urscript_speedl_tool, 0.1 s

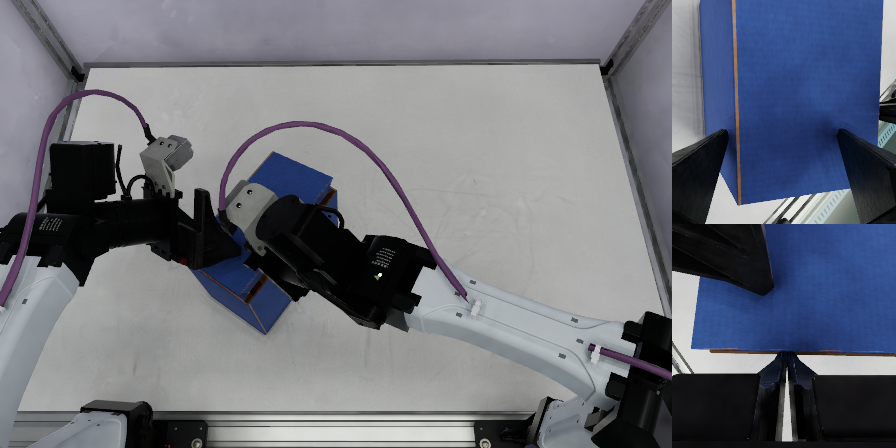R -94 664 249, -63 65 43, 55 -2 84, 0. L -180 667 290, 69 60 40, 71 -49 -50, 88. Camera 869, -1 91 42, 100 1 0

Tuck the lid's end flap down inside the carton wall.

speedl(in_tool([-0.007, -0.003, -0.010, 0.00, 0.00, 0.00]), a=5) # right
rq_move(255) # right
speedl(in_tool([-0.011, 0.002, 0.016, 0.22, -0.17, 0.17]), a=5) # left
rq_move(0) # left
